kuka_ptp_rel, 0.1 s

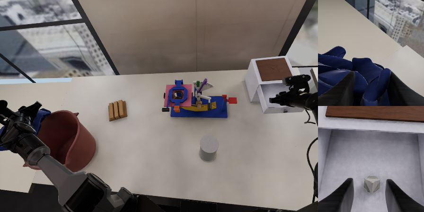R joints -11 103 -76 26 33 -37, 473 -352 167, 63 8 -77, 12 -99 -1, 33. L joints 60 80 -86 -12 38 6, 240 651 405, 53 72 -44, 82 -57 7, 37. Camera -6 1 892, 50 22 -84, 12 -98 -18

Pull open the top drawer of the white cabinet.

R: GRIP(34.0)
L: PTP_REL {A1 -0.37, A2 0.21, A3 1.57, A4 0.79, A5 -0.10, A6 0.07}
L: GRIP(0.0)
